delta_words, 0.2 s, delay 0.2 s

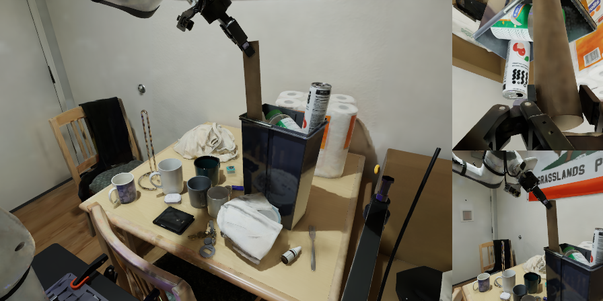R 58 124 764, 64 77 3, -13 7 99, 47. Camera 664, 0 49 87, 100 0 0

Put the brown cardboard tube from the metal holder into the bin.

R left 6 down 14 near 1 tipaway 1 ccw 1 tipright 1 close 18
